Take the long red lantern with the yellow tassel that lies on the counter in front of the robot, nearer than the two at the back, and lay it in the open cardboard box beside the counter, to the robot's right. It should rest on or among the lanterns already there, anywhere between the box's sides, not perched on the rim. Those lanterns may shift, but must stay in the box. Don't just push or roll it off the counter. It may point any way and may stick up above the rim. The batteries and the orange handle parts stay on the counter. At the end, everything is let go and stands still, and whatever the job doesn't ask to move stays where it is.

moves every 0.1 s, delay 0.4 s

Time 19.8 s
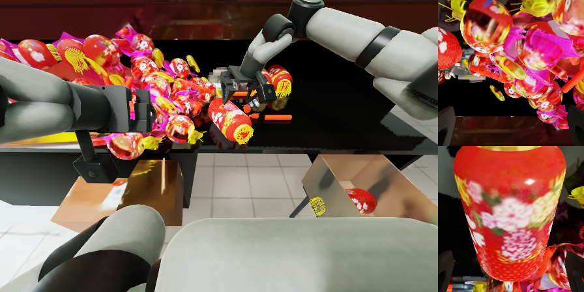C545 R514561360471595515412480456089e586523302 L456543317502560580400500503089e414563231

R499501502
R498503502
R497509503
R496512504
R494514504
R494514505
R494513504
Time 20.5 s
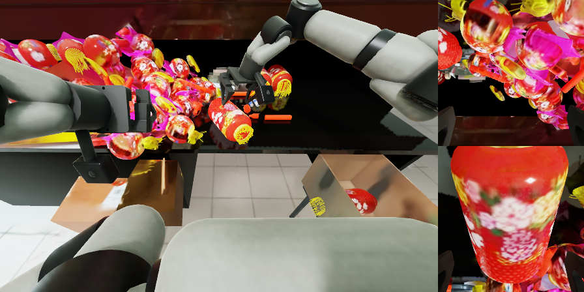C545 R513562361471595515412480456089e585524303 L456543317502560580400500503089e414563231

R495512503
R496509503
R497507503
R497505502
R498504501
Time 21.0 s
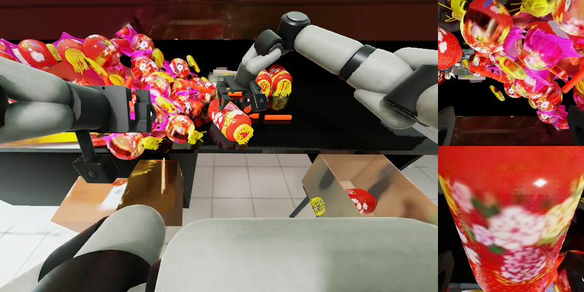C545 R511569363472595516412481456089e583529305 L456543317502560580400500503089e414563231

R499502500
hold
hold
hold
R500500500500499501495
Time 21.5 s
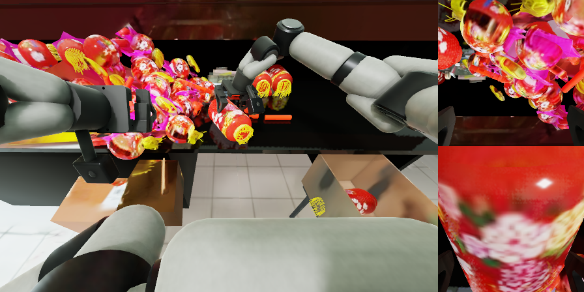C545 R510572364472595516412481456089e582532306 L456543317502560580400500503089e414563231

R500500500500500501495
R500500500500500500493
R500501499500500500493
R499500499500500500493
R500500500500500500493
R500499500500500500495
R500499500500500500495
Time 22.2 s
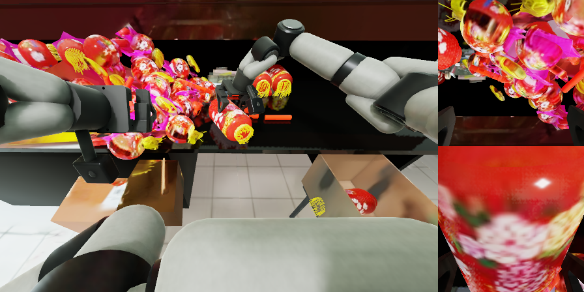C545 R510572365471594515412480456082e582532306 L456543317502560580400500503089e414563231

R500496500500500500506
R500494499
R499488498
R500481499
R501473500
R502470499
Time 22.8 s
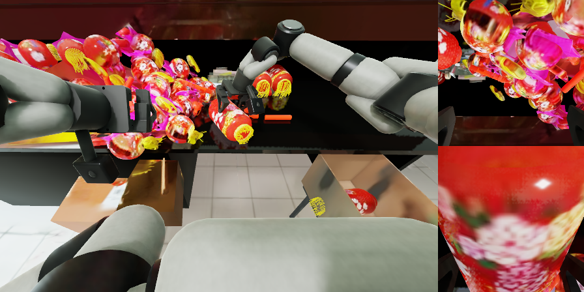C545 R509572364471594515412480456080e582531306 L456543317502560580400500503089e414563231

R503477499
R503483499
R503494499
R503498501
R502500501
